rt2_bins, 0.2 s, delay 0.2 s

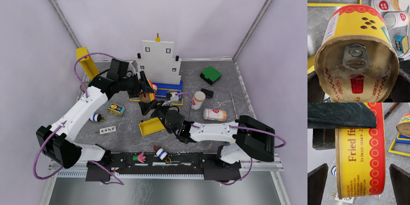R 246 72 225, 85 53 0, 41 -66 -63, 77. L 289 77 250, 43 -60 -67, -11 -77 62, 70. Camera -108 16 857, 49 3 -87, 1 -100 -3

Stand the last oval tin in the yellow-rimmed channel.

0 128 128 128 128 128 128 19 127 129 127 129 129 128 167
